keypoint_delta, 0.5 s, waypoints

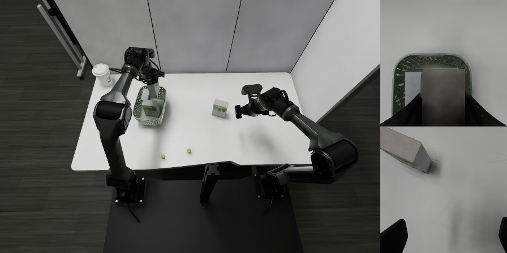R 249 746 482, -4 92 39, 99 -1 13, 88. L -185 717 650, 4 94 33, 99 0 -12, 36. Camera 934, -1 88 48, 100 1 0

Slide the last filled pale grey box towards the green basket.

R540488468482497485483497522 L500500500496500500504500499
